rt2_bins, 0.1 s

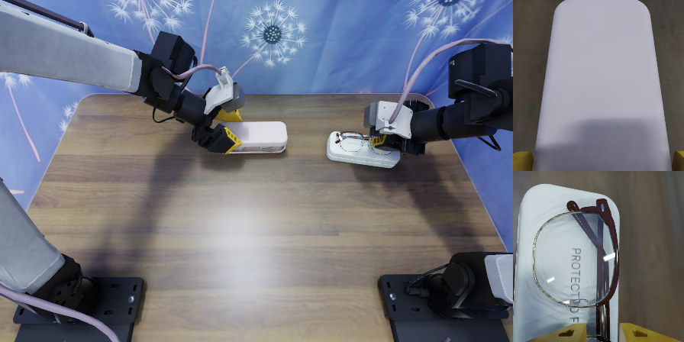R 307 -248 76, 42 44 -79, 90 -12 42, 14. L 328 52 65, -2 -78 -62, -100 -4 8, 63. Camera -14 12 498, 48 -1 -87, -1 -100 0

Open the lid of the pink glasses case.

0 128 128 128 128 128 128 220 129 128 129 128 135 128 94
